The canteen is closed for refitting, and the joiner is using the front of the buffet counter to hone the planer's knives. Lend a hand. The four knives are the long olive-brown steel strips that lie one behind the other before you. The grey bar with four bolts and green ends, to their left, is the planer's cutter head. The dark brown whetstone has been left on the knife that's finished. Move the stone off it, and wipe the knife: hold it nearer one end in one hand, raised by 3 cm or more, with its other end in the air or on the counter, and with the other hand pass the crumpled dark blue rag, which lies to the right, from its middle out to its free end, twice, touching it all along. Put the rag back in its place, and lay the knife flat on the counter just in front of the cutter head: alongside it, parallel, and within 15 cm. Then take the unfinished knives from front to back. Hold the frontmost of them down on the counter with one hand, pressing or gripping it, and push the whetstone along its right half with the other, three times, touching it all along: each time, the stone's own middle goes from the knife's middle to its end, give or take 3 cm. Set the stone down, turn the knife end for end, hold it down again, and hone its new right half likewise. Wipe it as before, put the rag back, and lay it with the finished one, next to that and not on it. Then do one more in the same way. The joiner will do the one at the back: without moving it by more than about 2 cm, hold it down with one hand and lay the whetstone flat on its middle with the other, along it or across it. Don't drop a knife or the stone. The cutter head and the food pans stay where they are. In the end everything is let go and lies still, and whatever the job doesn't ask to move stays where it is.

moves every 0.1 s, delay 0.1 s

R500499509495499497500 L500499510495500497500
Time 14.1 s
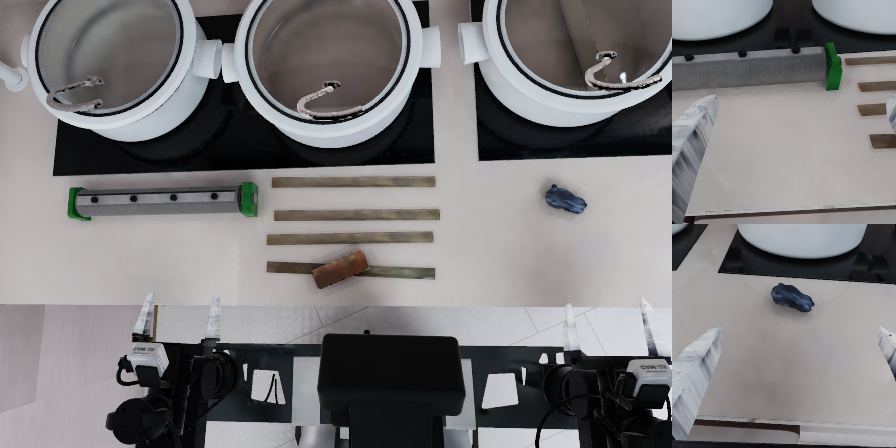C579 R582677247499516599600497501101 L419674251504515599600505496101

R500497517490499495500 L501497521490500494500
R499497536478496489493 L503500543476497487487
R499495551469494483493 L504503560464495481488
R482497553464486481490 L515514558454487471481
R461501547462477480493 L525525555445479462487
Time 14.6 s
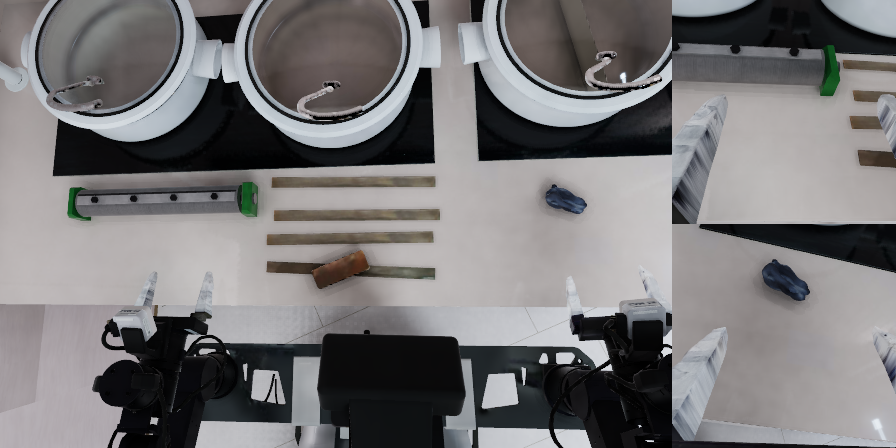C579 R582678261499548588598481511094 L418672261502533595599489501087

R442506526471471485492 L542540538442470457481
R435509509480471490495 L552549521440461456487
R433513496484470493494 L560556506440453461482
R433514495485470495500 L564559495440448467488
R434513495487470498493 L563559489442444477483
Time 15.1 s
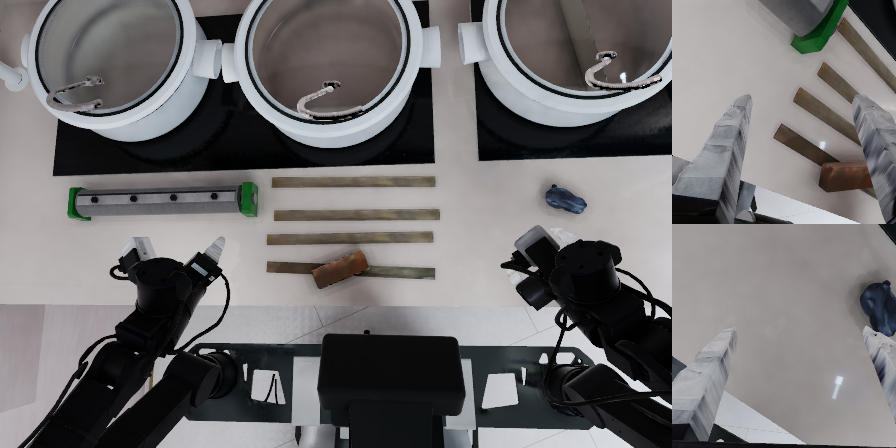C579 R551684268478584549570478568082 L431683270505583555563455563055

R434513495488470500495 L560558484444442485488
R434513495489469502493 L549549485454453493489
R434513496490469504495 L537540488464464499495
R435513496492470506494 L521527493479484503500
R435514496494470508500 L508514498492498503500
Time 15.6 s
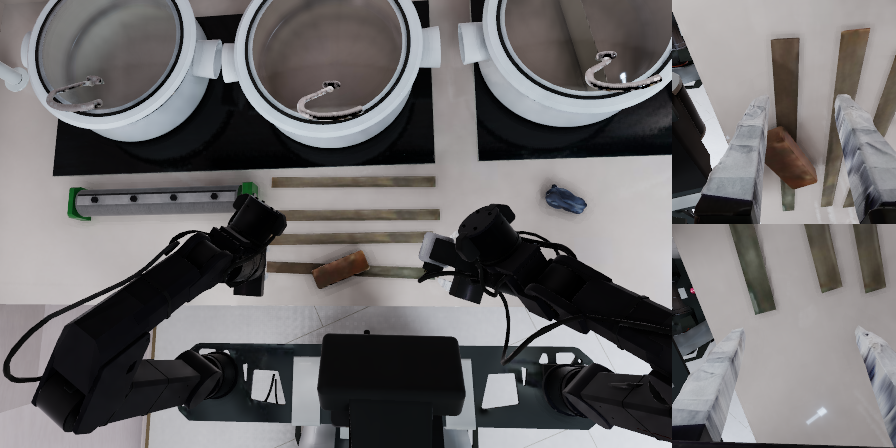C579 R522691265458589516528495596072 L447698265501600505505495600040

R434514496495470511494 L503505499
R434514497496471513495 L503502500
R436513498497474515493 L503501500
R437512497498475516495 L503501500
R453508498499482512500
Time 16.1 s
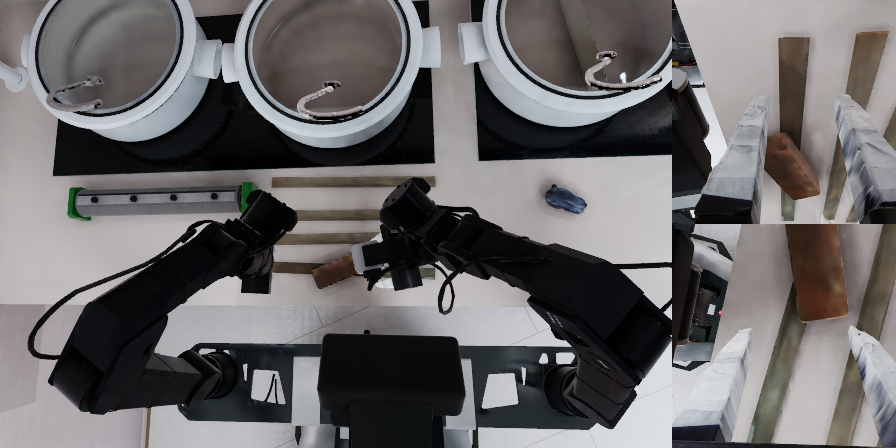C579 R489699262438576478471504596062 L448700265500600501504499600040

R468505499500489508500
R484499500501495505500
R493497501
R497497500
R497497500
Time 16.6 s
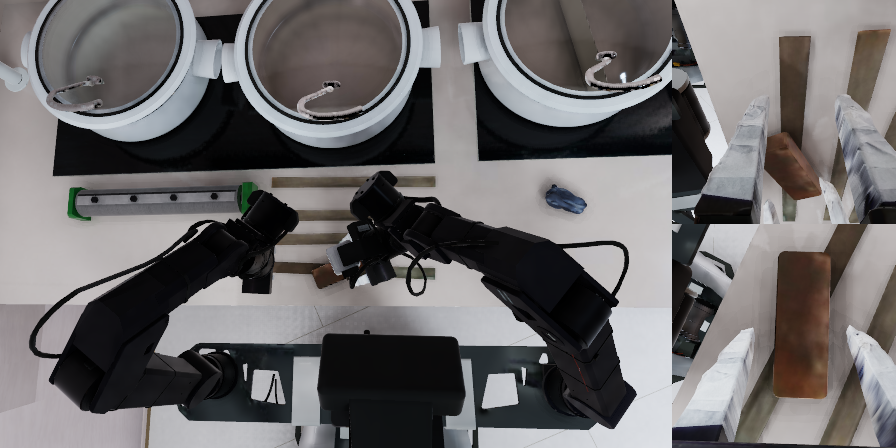C579 R481701262436571472462502592062 L449700265500600501505499600040

R497497500
R498497500
R498498500
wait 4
R498503499
R497506499
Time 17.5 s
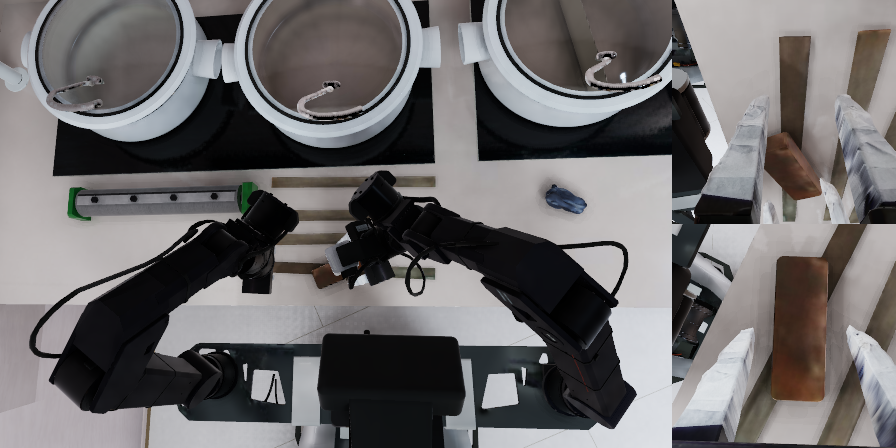C579 R480701263435571473462500592062 L449700265500600501505499600040

R495511497500500499492
R493516496499500499492
R496517497 L504506499
R501516498 L509513498
R502510499500500499460 L512523497
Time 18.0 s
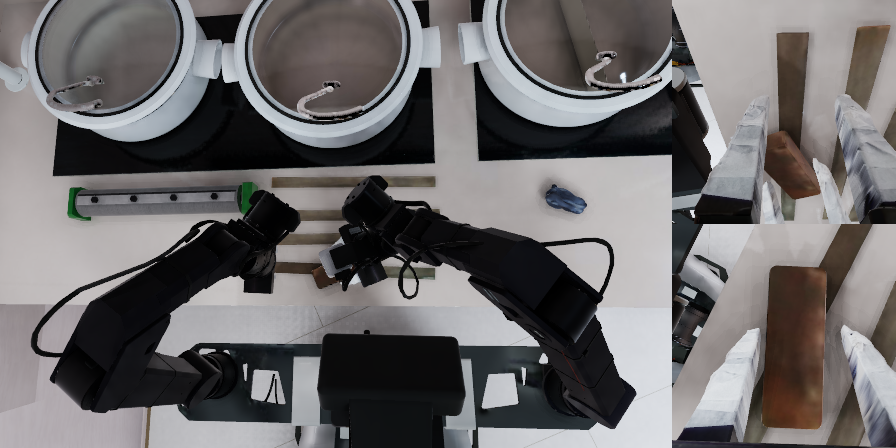C579 R477706262434570472461500592054 L451702265501600502504498600040

R502505500500500499460 L513529496
R502503500500500499460 L507526496
R502503501500501499463 L501520497
R502503501500501499463 L498510498
R502503501500500499463 L499504499
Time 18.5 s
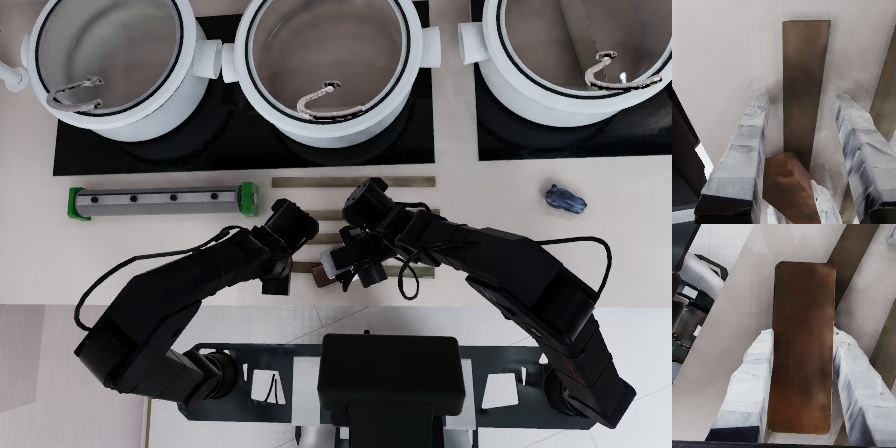C579 R477706262434570472461500592037 L454711264501600501505499600040

R504493500 L499503499
R506483499 L498503499
R513481496 L498503499
R515480495 L499503499
R511486497 L499503499
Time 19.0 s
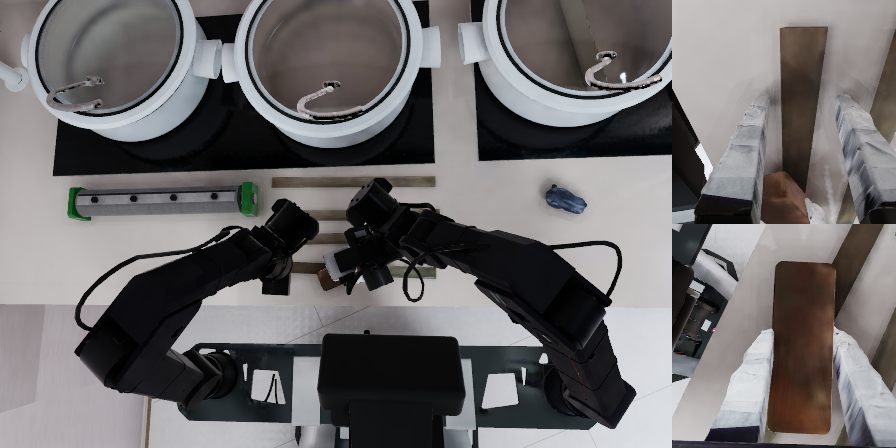C579 R482702260436572472461501592037 L454711264501600501505499600040

R505494499 L499503499
R501497501 L498503499
R500497502 L499503499
R500496502 L499503499
R500496503 L498503499
R500497503 L498503499
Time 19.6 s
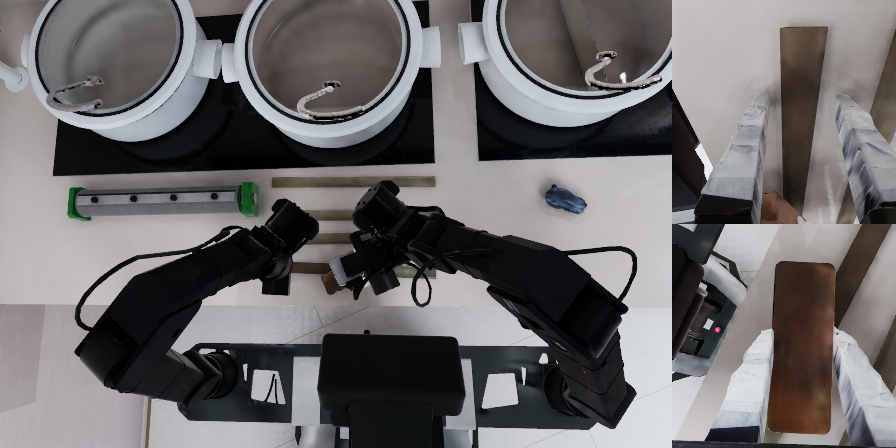C579 R483701259436572471461502592037 L454711264501600501505499600040

R500498502 L499503499
L499503499
L499503499
L499503499
L498503499
L498503499
R509500502500502500490 L499503499
R517500505500503500490 L499502499
R538502510500506499490 L498502499500500501460
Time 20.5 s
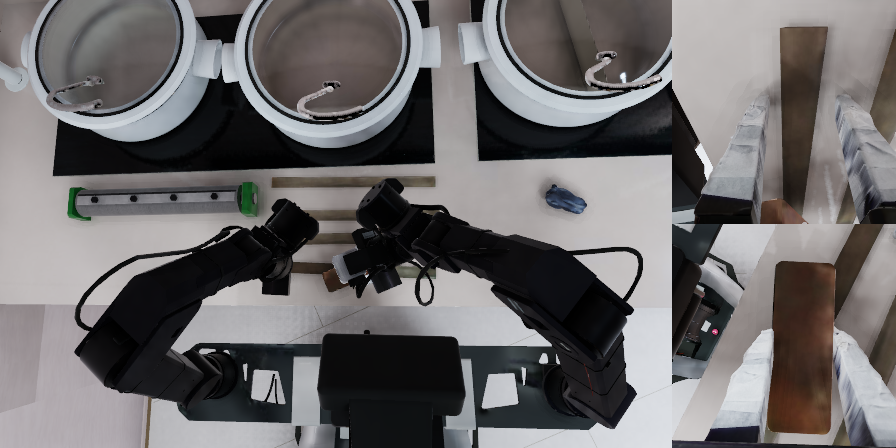C579 R485700260435571473462501593037 L454711264501600501505499600040

R553504513500508499490 L498502499500500501460
R564505515499510498490 L499502499499500500475
R565504515499511498490 L499502498499500500480
R566504515499511498490 L498502499499500501480
R566504515499511499490 L498502499499500501480
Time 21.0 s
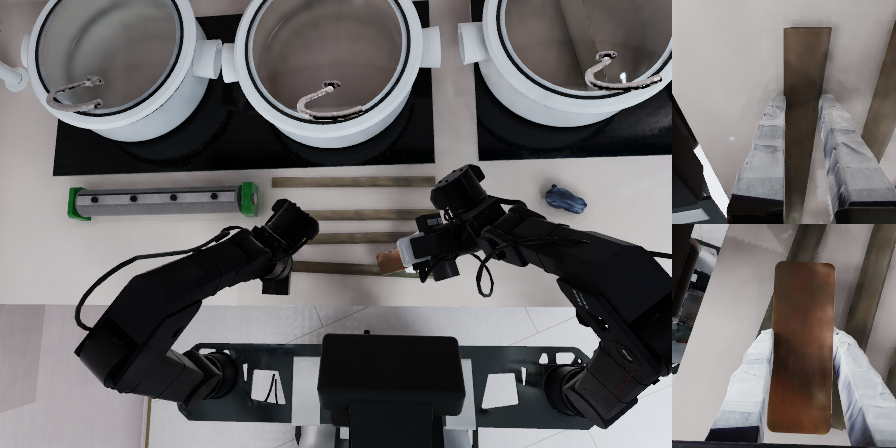C579 R514701268432572484477500597037 L454711264501600502505498600021

R566505515499511499490 L498502498
R566505515498511499490 L499502498
R565505515497512500490 L499501498
R564504515498512500490 L499500499
R550510512498510500490
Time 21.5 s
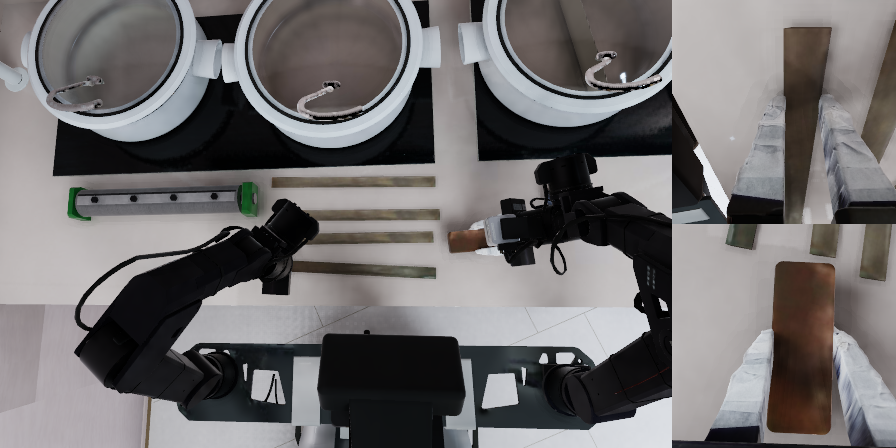C579 R546703275430571496493498600037 L454711264501600502505498600021

R535514509497507500490
R516514504498503501490
R505512501
R500507499499500500519
R500504497498500500519
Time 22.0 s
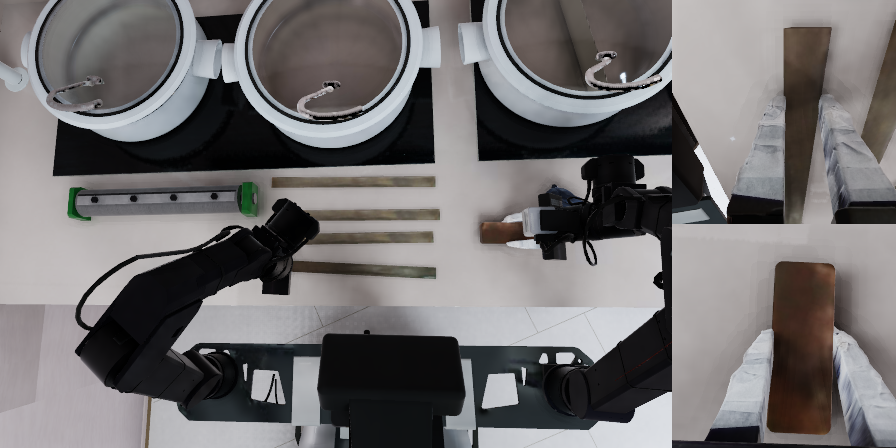C579 R555707278429570501500499600038 L454711264500600501505499600021

R500503497498500500516
R500503497
R500503497
R500503497
R500502497
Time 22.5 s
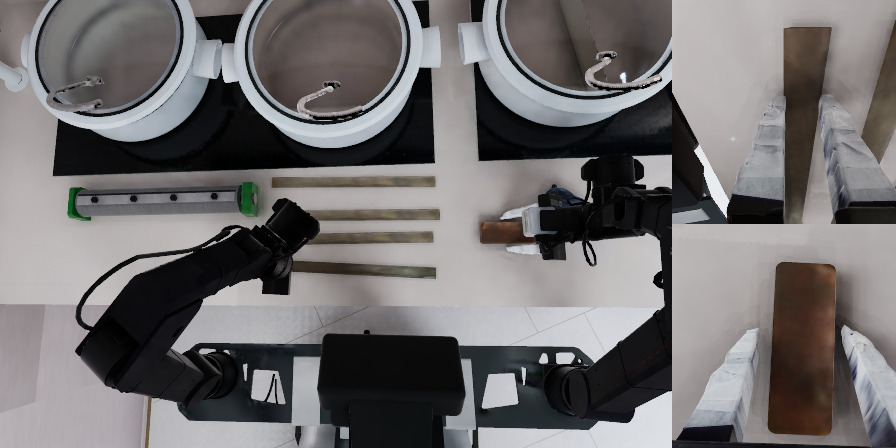C579 R555707278429570500500500600055 L454711264500600501505499600021

R500494498
R500487499
R510476507500505499506
R520469515501509498506
R537478525502517498505
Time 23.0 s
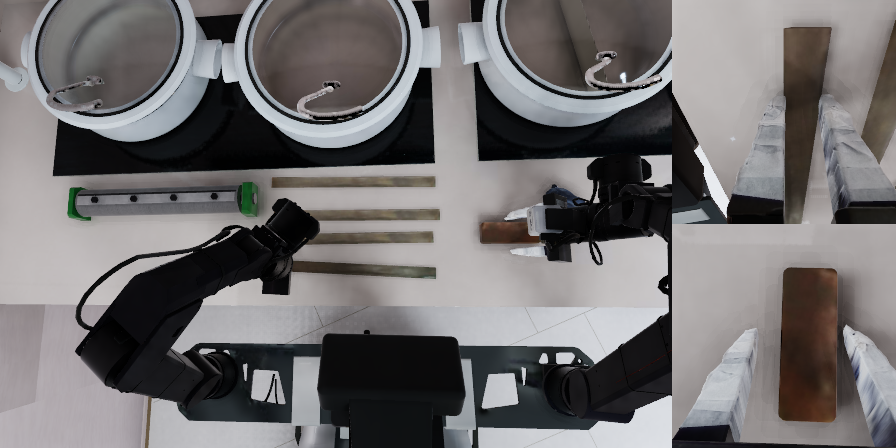C579 R558700278429570502505502600060 L454711264500600501505499600021

R548491531502523498500
R551498530501525499500
R547498529501523500500
R534498522502516501500
R523499515502510501500
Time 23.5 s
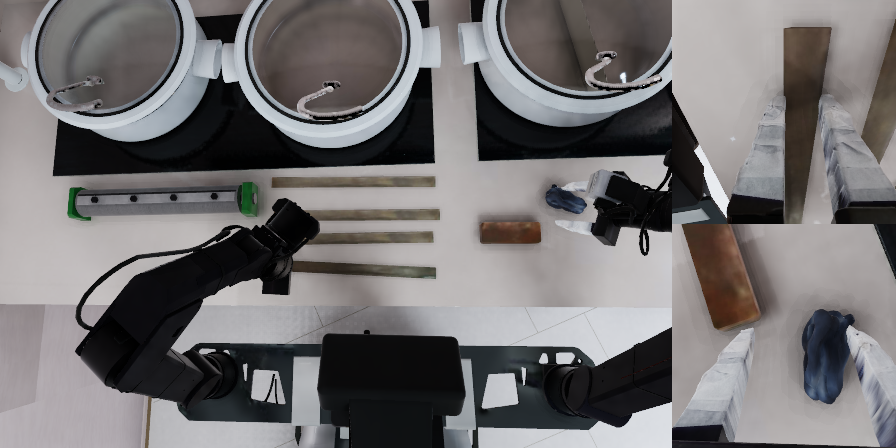C579 R580698291435571528541501591062 L454711264500600501505499600021

R511499507501504500500
R505499504
R501498502
R501499502
R501499502
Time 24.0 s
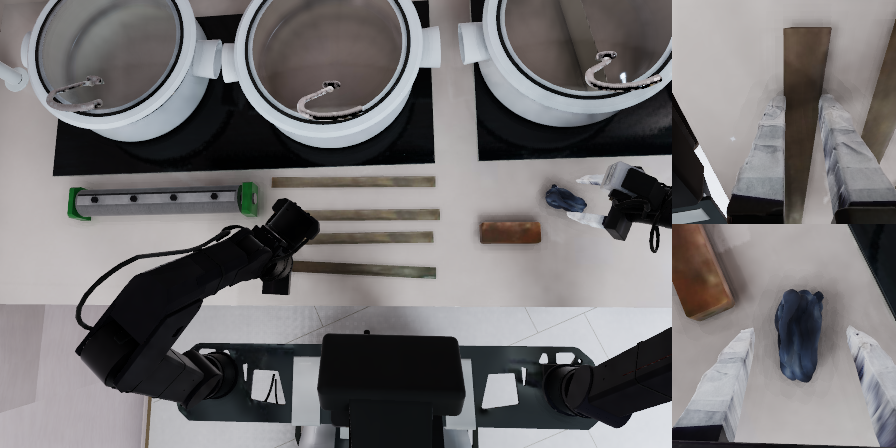C579 R582698292436571531544501590062 L454711264500600501505499600021

R501499502
hold
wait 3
R499506500
R497511501500501500500
R494519500499501501496
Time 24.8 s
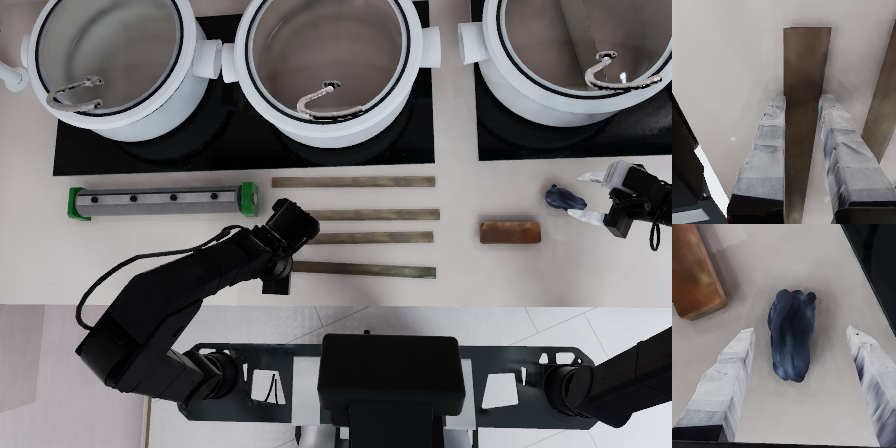C579 R583699294437571532545499589062 L454711264500600501505499600021

R492524498499501501500
R492522497 L500493500500500502490
R493516496 L501487500500500505490
R495509498499499500460 L503479500501501508490
R495504498499499500460 L506474502502501508490
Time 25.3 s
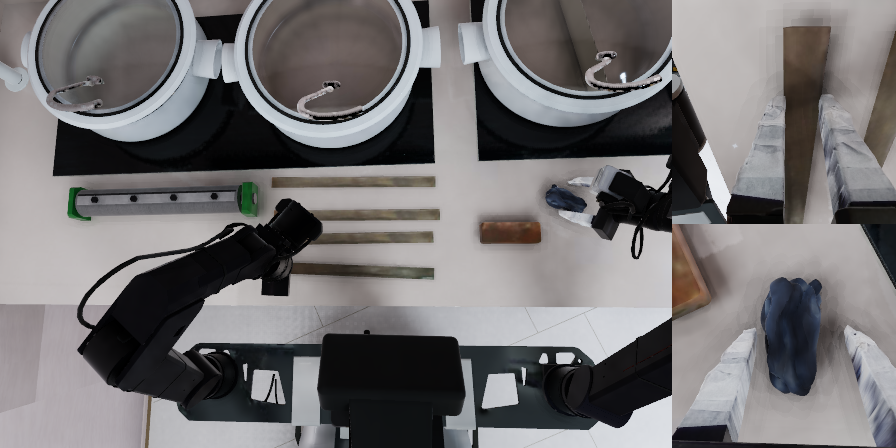C579 R582707294437570534547500588044 L453708263493600499504501600021

R496501498499499500460 L507473502502501508490
R496501498499499500471 L507473502502501508490
R496501498499499500472 L507476502502501506490
R496501498500499500472 L506479502502501505490
R497501498500499500472 L505486502
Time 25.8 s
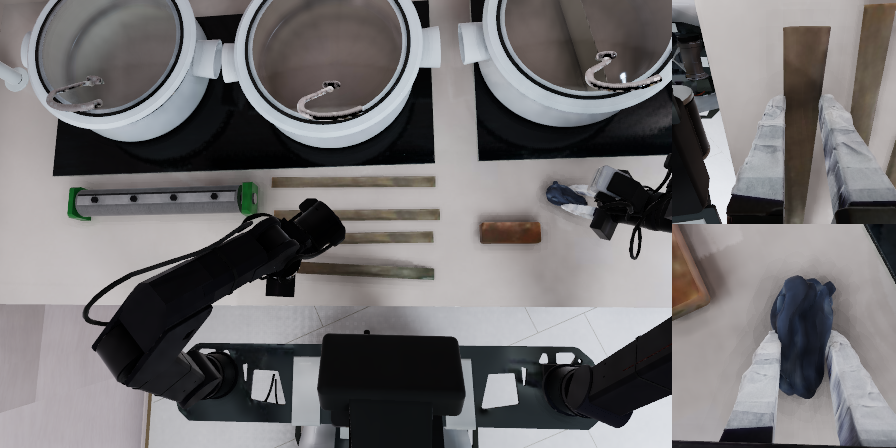C579 R581707294437570534547499588029 L454697263477597500504501600021

R498501498 L505493502
R499495499 L503496501
R499488499 L502496501
R493477501 L502496501
R487467504 L502496501
